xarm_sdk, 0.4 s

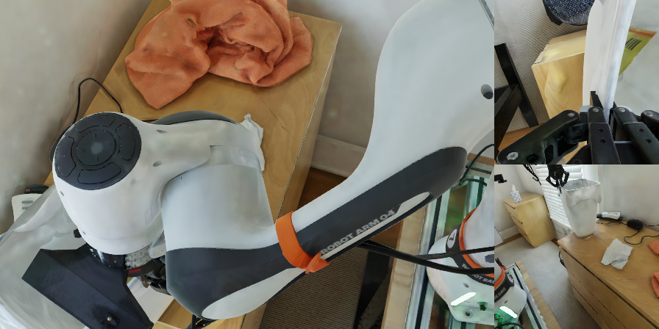R 476 255 280, 6 -1 -100, 96 -27 6, 7. Camera 275 439 991, 15 -47 -87, -95 -31 0
arm.set_servo_cartesian([476.2, 254.6, 280.2, 176.6, -0.3, 74.3])
arm.set_gripper_position(67)

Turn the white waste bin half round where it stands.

arm.set_servo_cartesian([479.9, 256.3, 277.0, 176.0, 0.0, 74.0])
arm.set_gripper_position(3)
